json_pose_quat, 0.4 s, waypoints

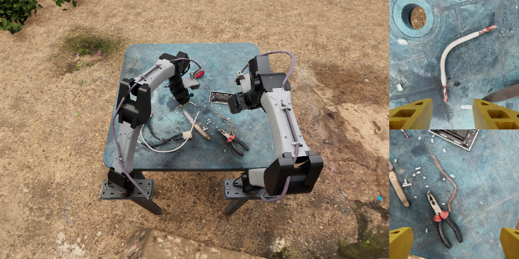R 269 -219 222, 37 9 -92, 28 -96 1, 75. L 417 36 61, 1 -12 -99, -85 -52 5, 35. Camera -192 -46 885, 47 2 -88, 0 -100 -2
{"right": {"position": [0.269, -0.219, 0.222], "rotation": [0.021, -0.971, -0.138, -0.193], "gripper": 0.075}, "left": {"position": [0.417, 0.036, 0.061], "rotation": [0.049, 0.870, -0.489, 0.034], "gripper": 0.035}}

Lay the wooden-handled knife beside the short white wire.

{"right": {"position": [0.262, -0.179, 0.176], "rotation": [0.025, -0.963, -0.202, -0.175], "gripper": 0.064}, "left": {"position": [0.413, 0.111, 0.115], "rotation": [0.031, 0.917, -0.390, 0.074], "gripper": 0.041}}
